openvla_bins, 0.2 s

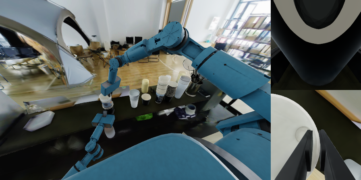R -202 39 691, -30 61 74, 58 -50 64, 8. L -225 173 757, 11 -50 86, 99 8 -8, 67. Base. Head -23 40. Camera 645, 1 -77 -64

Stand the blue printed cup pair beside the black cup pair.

128 109 112 128 128 127 16 128 128 128 128 128 128 226 128 128 128 128 128
